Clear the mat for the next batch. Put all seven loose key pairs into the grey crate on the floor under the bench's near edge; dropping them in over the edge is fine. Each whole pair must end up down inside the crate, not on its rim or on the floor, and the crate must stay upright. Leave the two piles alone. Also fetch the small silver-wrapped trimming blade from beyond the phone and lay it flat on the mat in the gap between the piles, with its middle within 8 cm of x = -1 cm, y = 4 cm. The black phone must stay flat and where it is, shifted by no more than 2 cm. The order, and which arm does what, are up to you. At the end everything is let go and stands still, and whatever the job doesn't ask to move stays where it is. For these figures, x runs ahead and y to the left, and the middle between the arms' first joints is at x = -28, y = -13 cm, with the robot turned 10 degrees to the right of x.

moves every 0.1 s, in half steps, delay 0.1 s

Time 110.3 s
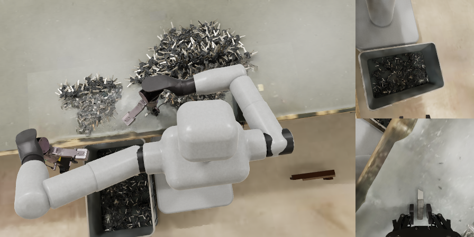C581 R470841313490599492434500575022e555766328 L389828248524593471494472404041e407708226

hold
hold
hold
hold
hold
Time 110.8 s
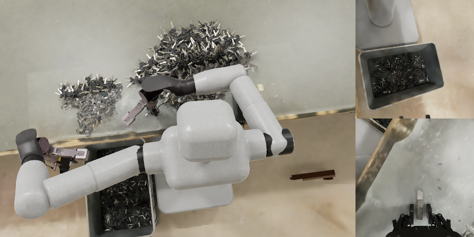C581 R470840313490599492434500575022e555767328 L389828248524593471494472404041e407708226

hold
R500482500500500508513
R500462500499500519513
R515428500496500518508
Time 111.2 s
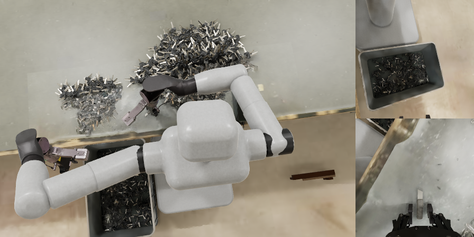C581 R470838313486599491434497575030e557766329 L389828248524593471494472404041e407708226

R531404498495498512500
R548394500500496506500e556424539
R563402502e561416535
R540442512
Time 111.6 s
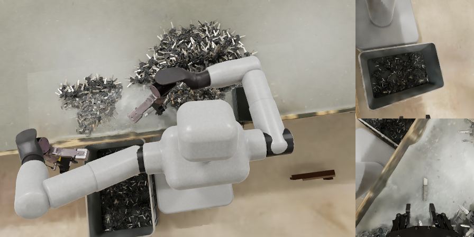C581 R477820311480597488434496575034e567760334 L389828248524593471494472404041e407708226

R513480509
hold
hold
hold
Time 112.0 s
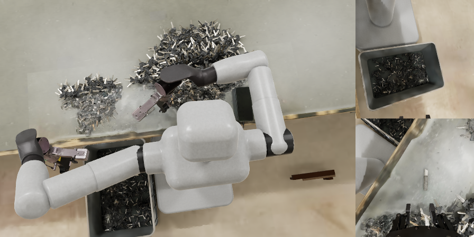C581 R480815313479597489434494575034e570754336 L389828248524593471494472404041e407708226

hold
hold
hold
hold
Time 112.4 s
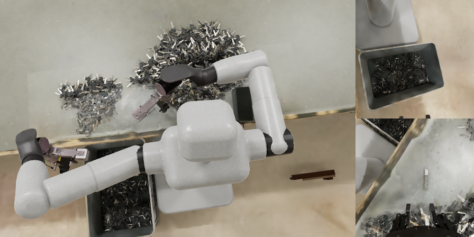C581 R480815313479597489434494574034e571754336 L389828248524593471494472404041e407708226

hold
hold
hold
hold
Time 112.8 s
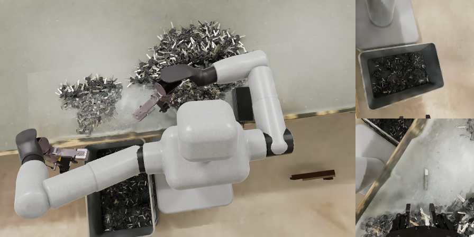C581 R480815313479597489434494574034e571754336 L389828248524593471494472404041e407708226

hold
hold
hold
hold
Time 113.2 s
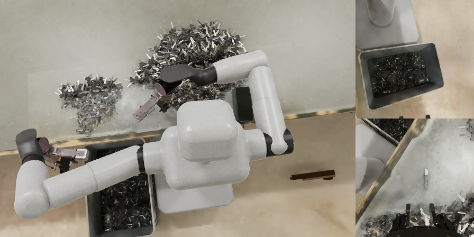C581 R480815313479597489434494574034e571754336 L389828248524593471494472404041e407708226

done
